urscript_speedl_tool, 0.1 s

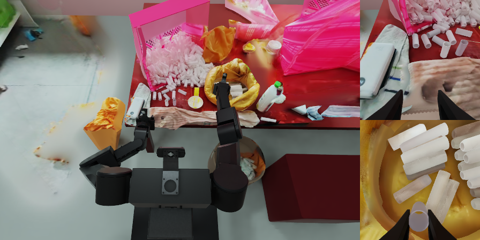R 275 1129 831, 12 89 45, 97 0 -25, 20. L -179 1069 612, 9 47 88, 99 0 -10, 40. Camera 1198, 0 88 48, 100 0 0

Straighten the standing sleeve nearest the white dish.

speedl(in_tool([-0.009, 0.008, -0.013, 0.00, 0.00, 0.00]), a=5) # right
rq_move(236) # right
speedl(in_tool([0.000, 0.000, 0.000, 0.00, 0.00, 0.00]), a=5) # left
rq_move(152) # left
